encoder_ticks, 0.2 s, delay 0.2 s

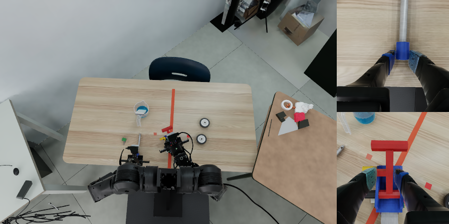R joints -9 20 -47 107 5 -26 -34, 242 -2 139, 73 30 -61, 39 -92 2, 24. L joints 17 -47 45 93 -54 31 11, 149 196 17, 45 -2 -89, -4 -100 0, 18. Camera -41 -6 1324, 35 1 -94, 2 -100 -1
1944,2271,1514,3269,2110,1746,1665,24,2240,1512,2565,3111,1428,2397,2176,18

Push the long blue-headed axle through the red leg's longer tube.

1944,2271,1514,3269,2110,1746,1665,24,2244,1516,2561,3105,1424,2387,2183,0
